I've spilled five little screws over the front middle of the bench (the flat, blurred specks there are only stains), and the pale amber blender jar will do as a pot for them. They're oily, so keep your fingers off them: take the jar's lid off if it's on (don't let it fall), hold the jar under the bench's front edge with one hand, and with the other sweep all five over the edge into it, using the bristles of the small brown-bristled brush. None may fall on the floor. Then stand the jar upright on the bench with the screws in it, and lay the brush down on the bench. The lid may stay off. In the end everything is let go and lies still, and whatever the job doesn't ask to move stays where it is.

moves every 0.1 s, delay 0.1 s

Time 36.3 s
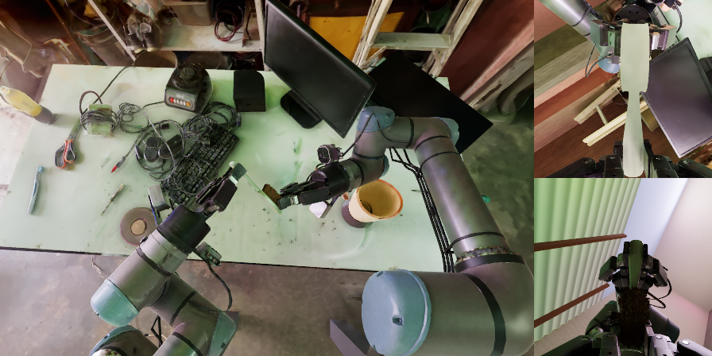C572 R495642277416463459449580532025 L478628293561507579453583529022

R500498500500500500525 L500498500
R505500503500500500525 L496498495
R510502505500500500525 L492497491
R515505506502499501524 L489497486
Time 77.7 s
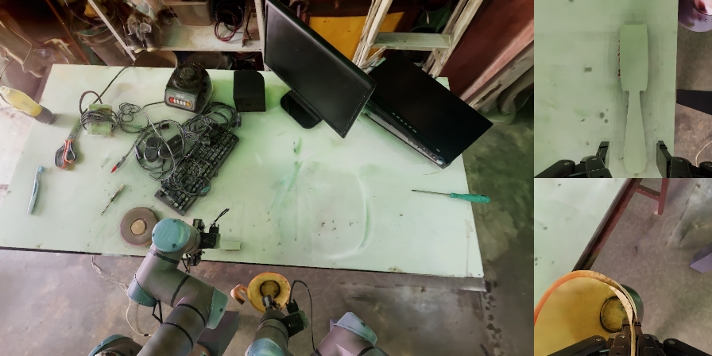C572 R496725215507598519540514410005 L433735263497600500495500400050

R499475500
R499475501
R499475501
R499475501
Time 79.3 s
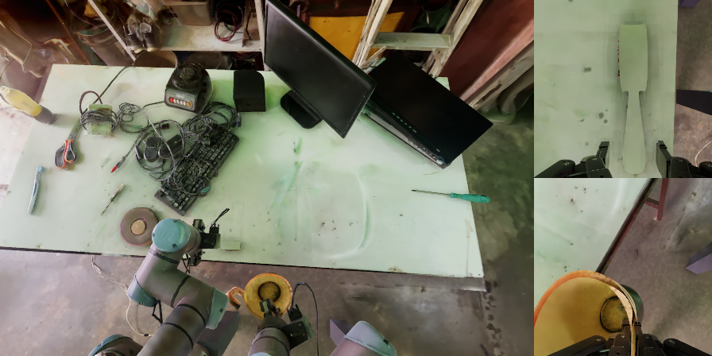C572 R496702215507598519540514410005 L433735263496600500495500400049

R499475501
R499477502
R500478504
R500481506
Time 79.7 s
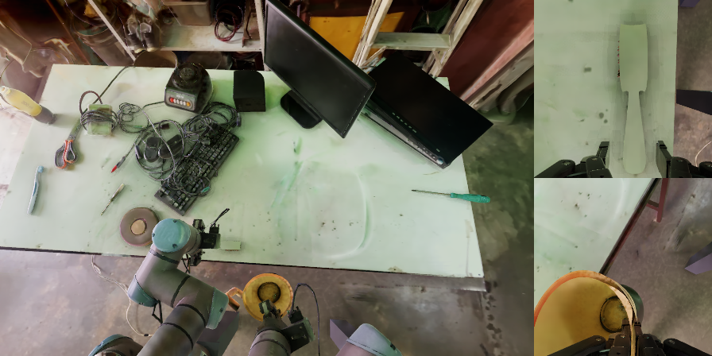C572 R496696215507598519541514410005 L433735263496600500495500400049

R500483509
R501487513
R501490516
R501493519
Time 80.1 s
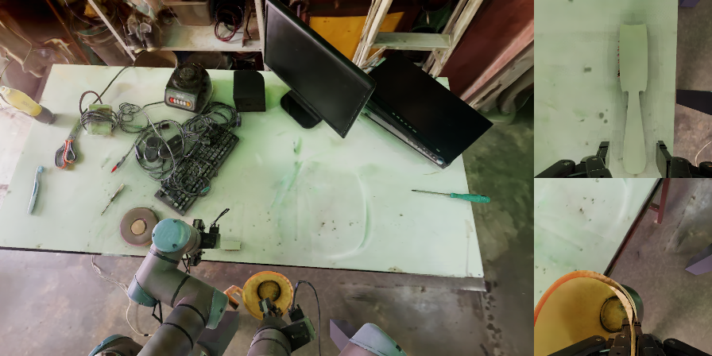C572 R496692218507598519540515410005 L433735263496600500495500400049

R501496521
R501498523
R501499524
R500500525
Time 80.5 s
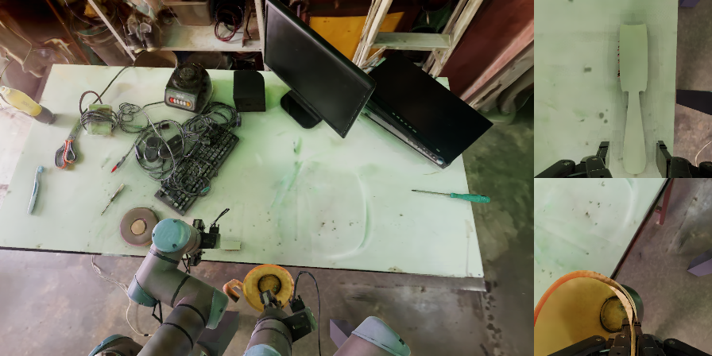C572 R497692223507598519540514410005 L433735263497600500495500400049

R500500524
R500500525
R501500525
R501500525
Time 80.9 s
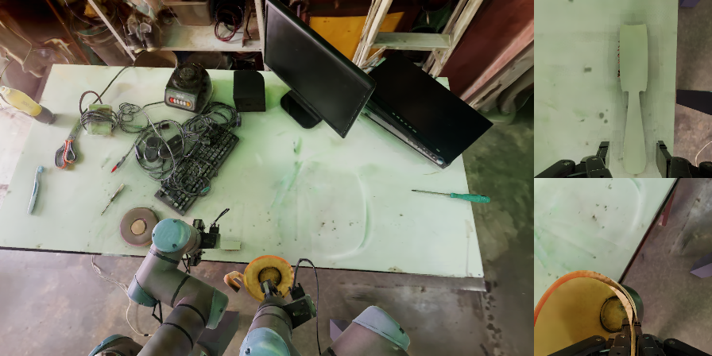C572 R497692228507598519540514410005 L433735263497600500495500400049

R501500525
R501500525
R501500525
R501500525
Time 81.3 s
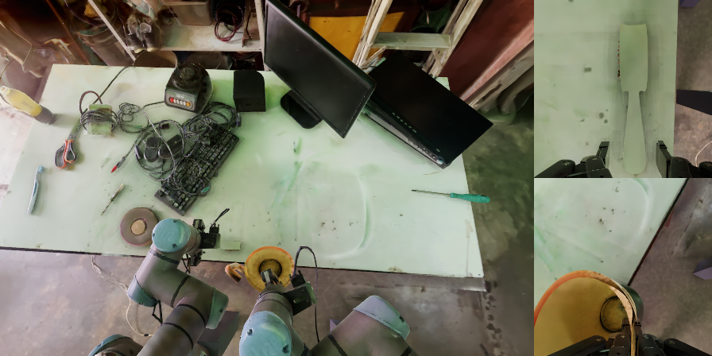C572 R498692234507598519540514410005 L433735263497600500495500400049

R501500525
R501500525
R500500525
R500500525
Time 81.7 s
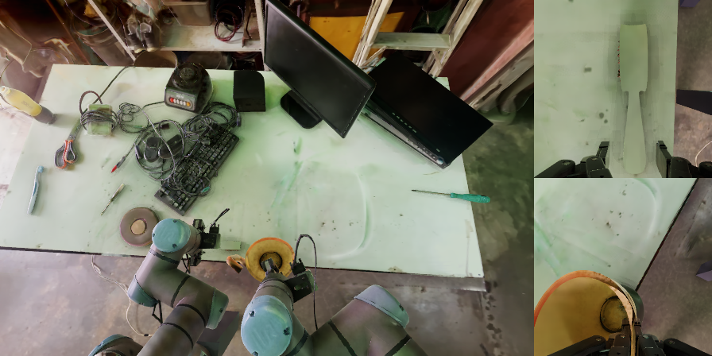C572 R498692240507598519540514410005 L433735263497600500495500400049

R500500525
R501500525
R501500525
R501500525
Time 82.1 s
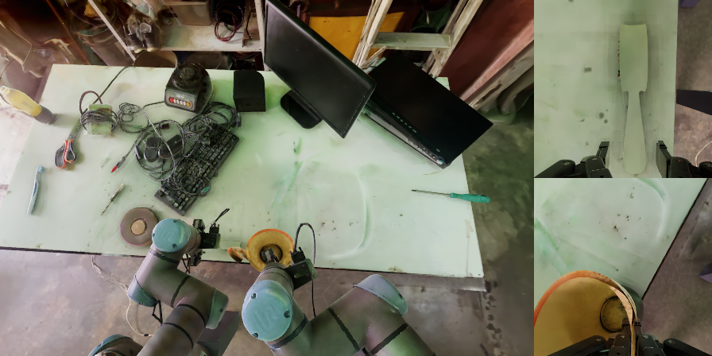C572 R498692246507598519540514410005 L433735263497600500495500400049

R501500525
R501500526
R501501525
R501501524
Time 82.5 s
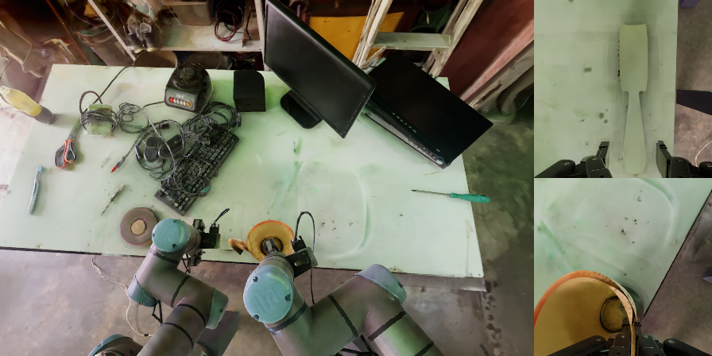C572 R499692251507598519540514410005 L433735263497600500495500400049

R501502524
R500505518
R500508513
R500510508
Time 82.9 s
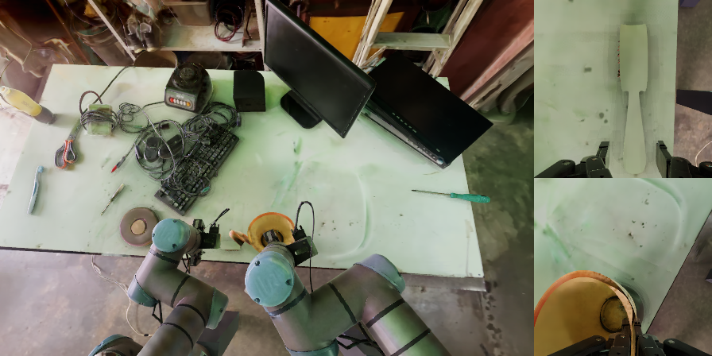C572 R499693256507598519540514410005 L433735263497600500495500400049

R500510505
R500509502500499500535
R500508501499499500535
R500505500499500500535
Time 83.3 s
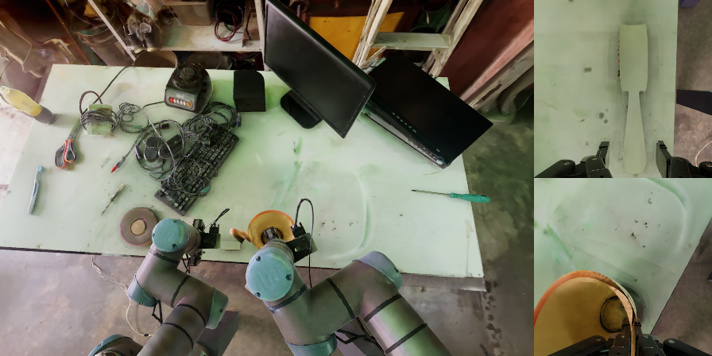C572 R499694257506598519541515410005 L433735263497600500495500400049

R500504500500500500535
R499497499500500499527 L500495500
R499491498500500499513 L500489500
R499486496 L500483500500500500538
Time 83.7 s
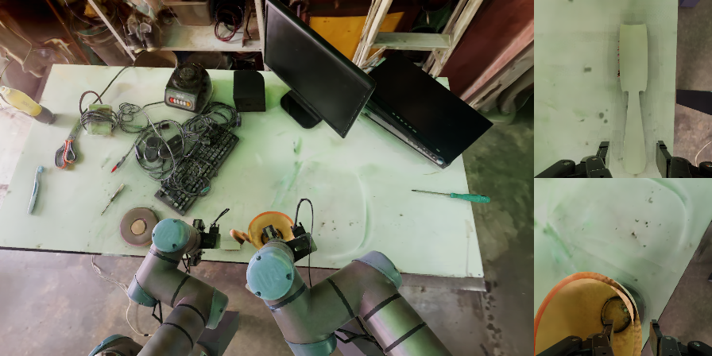C572 R499695257507598519541515410040 L433735263496600500495500400049

R498480496 L501478501500500500538
R498477495 L501476501500500500538
R498476495 L501476501500500500538
R498475496500500500540 L501476501500500500528
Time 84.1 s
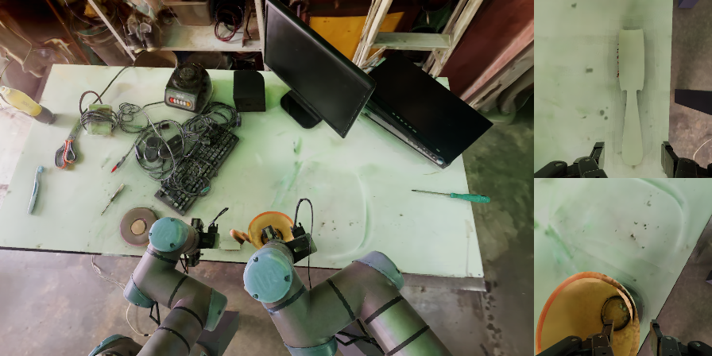C572 R499690256507598519541514410040 L433730263496600500495499400074

R498475496500500500540 L501476501501500500514
R498475497500500500540 L501475501
R498475498500500500540 L501475501
R499475499500500500538 L501474501
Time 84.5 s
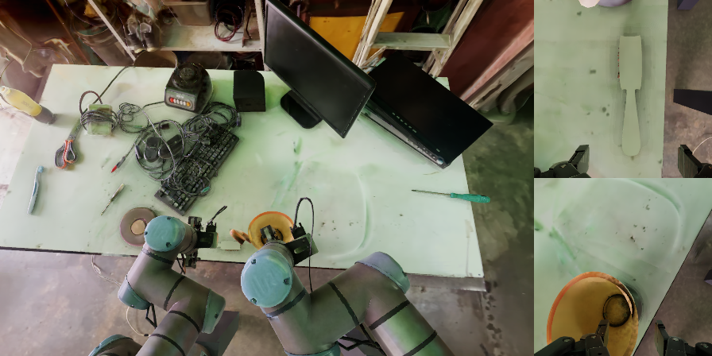C572 R498685256507598519541514410064 L433724263496600500495500400087

R499476499500500500524 L501476501
R499482499500500500509 L501482501
R499488499500500500507 L501487501
R499493499 L501492501
